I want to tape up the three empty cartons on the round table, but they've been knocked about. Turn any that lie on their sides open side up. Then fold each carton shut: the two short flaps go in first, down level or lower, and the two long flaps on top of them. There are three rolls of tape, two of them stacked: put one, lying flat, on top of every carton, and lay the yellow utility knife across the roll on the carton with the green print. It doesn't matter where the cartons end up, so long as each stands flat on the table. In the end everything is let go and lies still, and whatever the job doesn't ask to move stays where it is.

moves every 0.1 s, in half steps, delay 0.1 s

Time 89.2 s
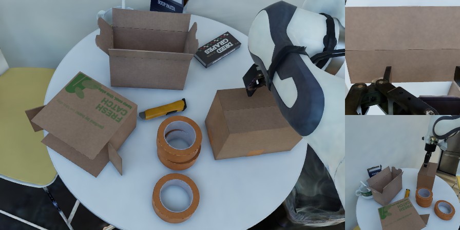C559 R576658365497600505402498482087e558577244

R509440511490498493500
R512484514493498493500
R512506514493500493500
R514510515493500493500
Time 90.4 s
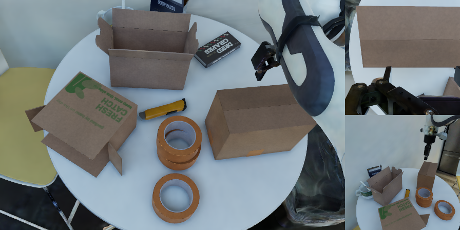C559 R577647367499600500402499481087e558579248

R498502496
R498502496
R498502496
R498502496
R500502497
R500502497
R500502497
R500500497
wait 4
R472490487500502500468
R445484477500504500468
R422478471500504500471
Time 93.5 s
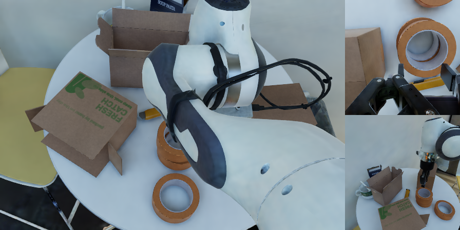C559 R531670349501600498401501489055e548574235

R448528490504504505500
R455522494505504504500
R456520495505504504500
R460518498504502505500
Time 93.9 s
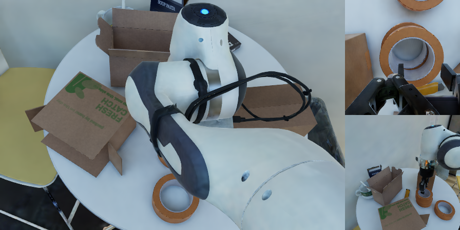C559 R524676346502600498400501490055e547574235

R464514499504502505500
R469512502504502505500
R470510503504502505500
R469510505504502505500
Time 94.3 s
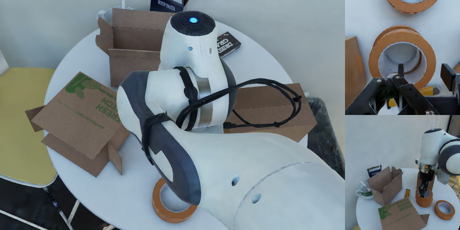C559 R521678345502600498400501491055e546574235

R469510505504502505500
R471510506504502505500
R475506507504502505500
R479502509
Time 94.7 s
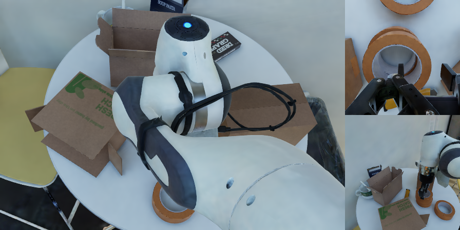C559 R519680344501600499400501491055e546574235

R483500510
R483500510
R483500510
R483500510
R486500509
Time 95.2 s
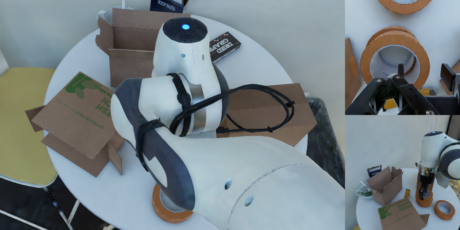C559 R518680344501600500400501491055e546574235

R490500507
R496500505
R499502504
R500502503
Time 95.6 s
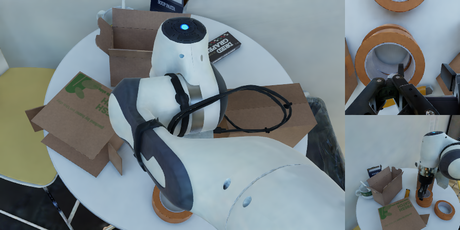C559 R516680345499600501400499492055e546574235

hold
hold
hold
hold
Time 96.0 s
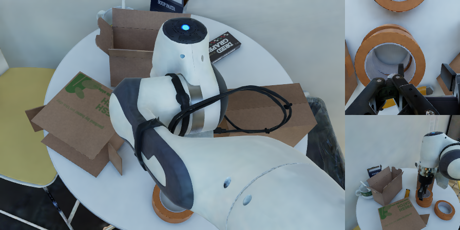C559 R516680345499600500400499492055e546574235

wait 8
R500516500
R500530503
R500544503
R500554503
R503550500
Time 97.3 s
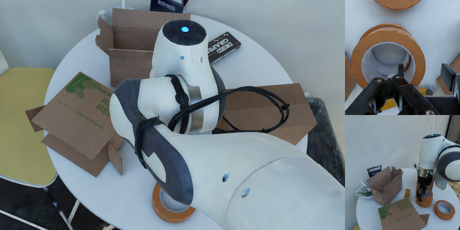C559 R516683346498600500400498492055e546575237

R504544498
R505528496502498497460
R508516496504498495460
R509508494502498494460
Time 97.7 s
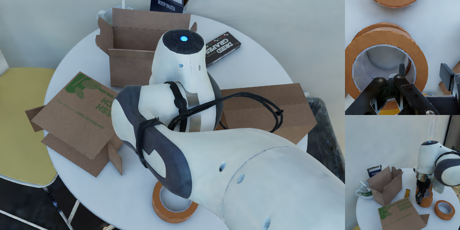C559 R515689346497600499400497492048e546576241

R509504494502498494460
R509504494502498494465
R509504494502498494475
R509504494502500494480
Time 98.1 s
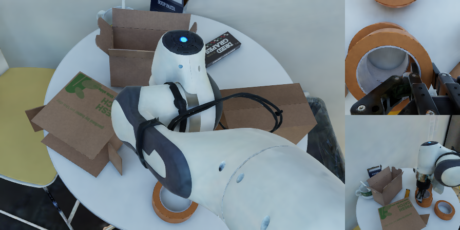C559 R515690346497600499400497492020e546576241

R509504494504500495480
R507504493502502497480
R507504493
R507504493
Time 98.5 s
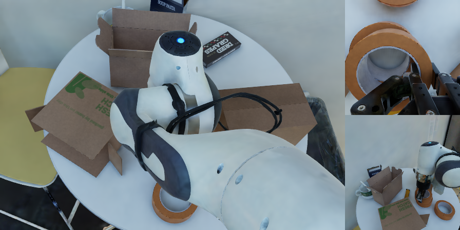C559 R515690346499600500400499491020e546576241

R506504495
R505504494
R509470494
R511438495
R517404497
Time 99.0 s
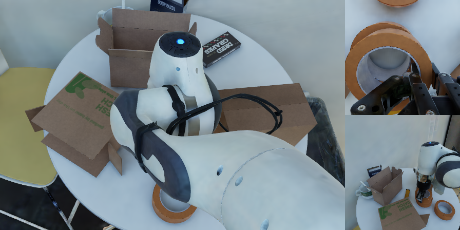C559 R516689346499600501400499491019e546576240

R520376500
R526358504
R532354506
R539358508496496505490
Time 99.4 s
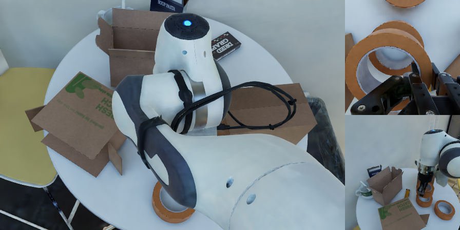C559 R520676347502600502400502493019e546574234

R545362510495496506490
R527398507494496508490
R509432504496496509490
R493462500496496509490
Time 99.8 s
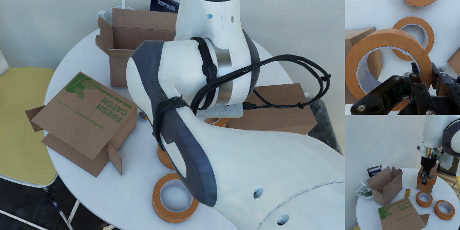C559 R527660348503600503400504494019e547573230

R485476497494496508490
R484478495494496508490
R484478495494496508490
R486480499497496508490
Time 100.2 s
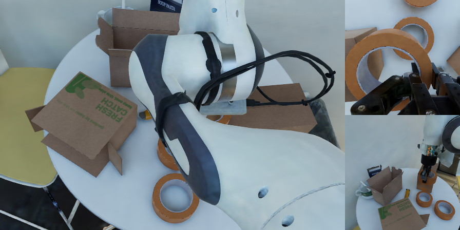C559 R527659348502600502400503493019e547573230

R492484501498496506490
R496492502
hold
hold
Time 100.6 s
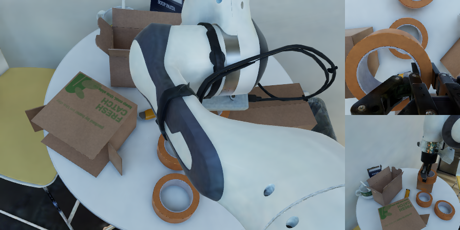C559 R526656348499600501400499491019e547573230

R500504503
R500504503
R499504502
hold
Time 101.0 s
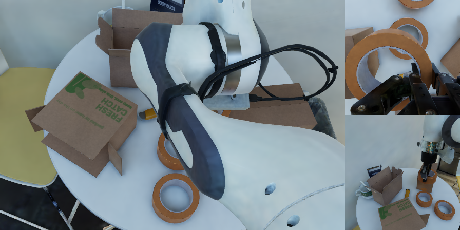C559 R526656348499600500400499491019e547573230

hold
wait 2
R527496510
R557494517
R584494524
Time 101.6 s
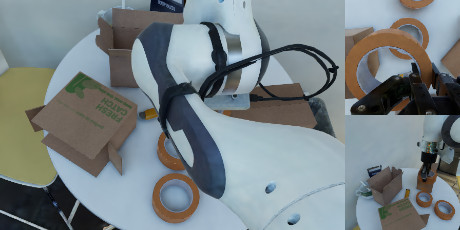C559 R527656348499600500400499491019e547573231

R574496521
R576496521
R578494522
R587492524
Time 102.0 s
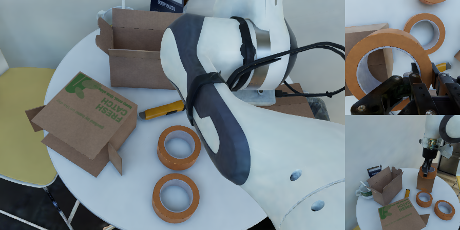C559 R538655352498600501400498492019e549574232

R573492519
R577494519
R581494522
R591492524
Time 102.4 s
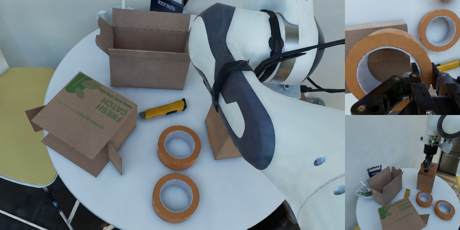C559 R549654355498600501400498492019e551574235

R577494519
R579506520
R579520520
R564522517
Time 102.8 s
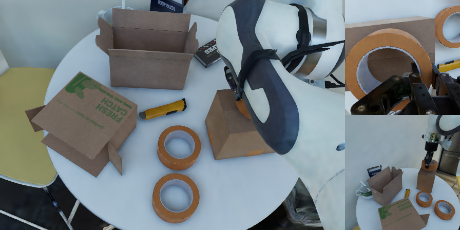C559 R560654358497600501400497492019e553575238

R546532511498500493490
R526538509499500494490
R515536506500498493490
R512532507503498492490
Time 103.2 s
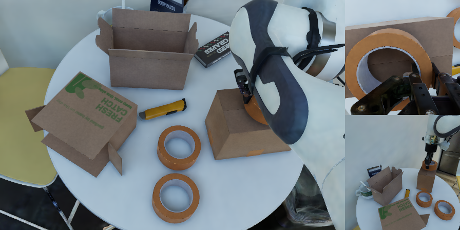C559 R566659359496600499400496492019e555576241

R514524505503498492526
R513516502503498492526
R512514501503498492526
R513514499503498492519
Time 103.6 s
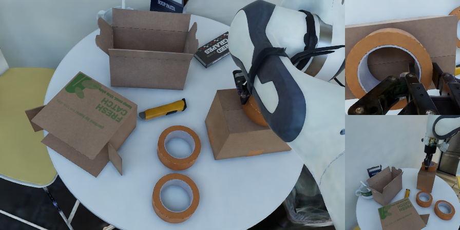C559 R566660360496600499400496492031e555576242

R513514499503500492510
R513514499503500492500
R510512497502500494500
R505508496
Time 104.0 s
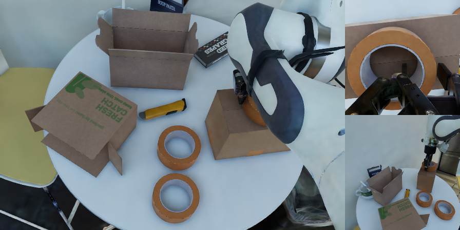C559 R567661360498600500400498491046e555576242

R501504496
R500498497
R500496497
R501494496
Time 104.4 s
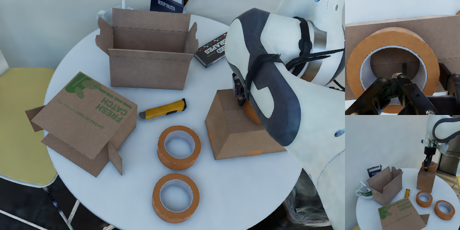C559 R567663360499600500400499491046e555576242

R501496496
R500458497
R500420497
R498386496
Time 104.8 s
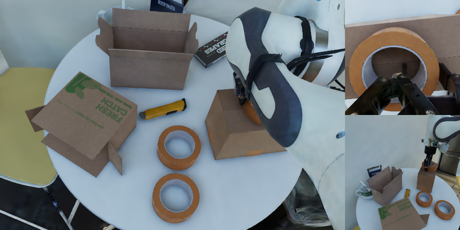C559 R568661360500600501400500492046e555576241

R498366496
R498400496
R498442499
R499482502493500502500
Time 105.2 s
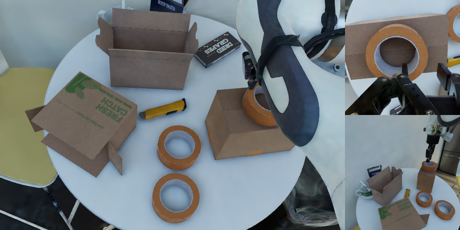C559 R568644360501600503400501492046e554575238

R499500502493500502500
R498504503493500502500
R498504503493498502500
R498502506493498502500
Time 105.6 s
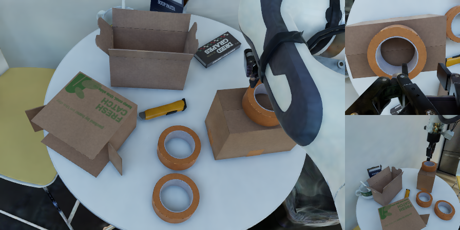C559 R568642359500600502400501492045e554575238

R499500509
R499498509
R498498506
hold
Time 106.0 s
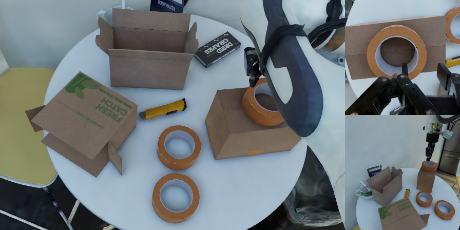C559 R568643360500600500400500492045e555576240

hold
R498500496
R498500496
R498500496
R498500496
R498500496
R501500496
R501500496
R501500496
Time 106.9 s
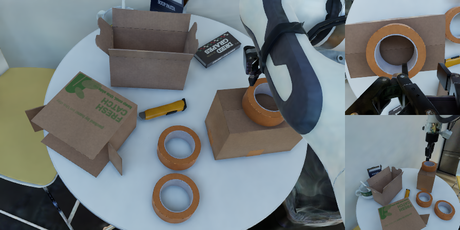C559 R567643360499600500400499491046e555576241

R501500496
R501500496
R501500496
R501500496
R501500496
R485506521507502500540
R467510548512502501540
R454514570514504501539
